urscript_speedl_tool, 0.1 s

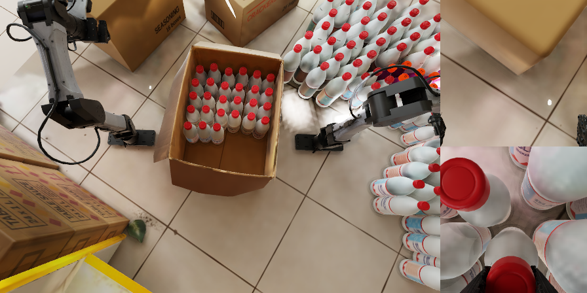R 795 821 267, 42 91 1, 6 -1 -100, 28. L -428 675 548, 0 89 45, 100 1 -1, 94. Camera 979, 0 97 24, 100 0 0

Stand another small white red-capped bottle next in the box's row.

speedl(in_tool([-0.018, 0.010, -0.256, 0.02, -0.08, -0.01]), a=5) # right
rq_move(218) # right
speedl(in_tool([0.000, 0.000, 0.000, 0.00, 0.00, 0.00]), a=5) # left
rq_move(0) # left
